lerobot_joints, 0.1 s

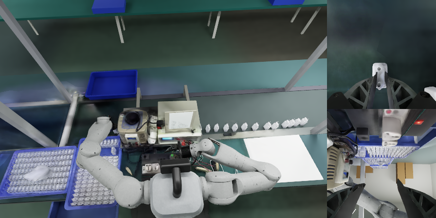R joints -65 -17 44 -138 -129 -17 -34, 226 28 265, 0 93 -38, -100 0 0, 55. L joints -3 -38 42 -61 -117 33 2, 561 429 68, 41 1 -91, 2 -100 0, 14. Camera -143 47 1303, 57 -2 -82, -6 -100 -2
{"right_j1.pos": -65.4, "right_j2.pos": -16.8, "right_j3.pos": 43.7, "right_j4.pos": -138.2, "right_j5.pos": -129.1, "right_j6.pos": -16.6, "right_j7.pos": -33.9, "right_grip.pos": 67, "left_j1.pos": -2.9, "left_j2.pos": -38.0, "left_j3.pos": 42.0, "left_j4.pos": -60.9, "left_j5.pos": -116.8, "left_j6.pos": 33.2, "left_j7.pos": 2.5, "left_grip.pos": 17}

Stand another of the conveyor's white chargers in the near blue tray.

{"right_j1.pos": -65.4, "right_j2.pos": -16.9, "right_j3.pos": 43.7, "right_j4.pos": -138.2, "right_j5.pos": -129.1, "right_j6.pos": -16.6, "right_j7.pos": -33.9, "right_grip.pos": 67, "left_j1.pos": -3.2, "left_j2.pos": -37.7, "left_j3.pos": 41.9, "left_j4.pos": -61.3, "left_j5.pos": -116.7, "left_j6.pos": 33.1, "left_j7.pos": 2.6, "left_grip.pos": 0}
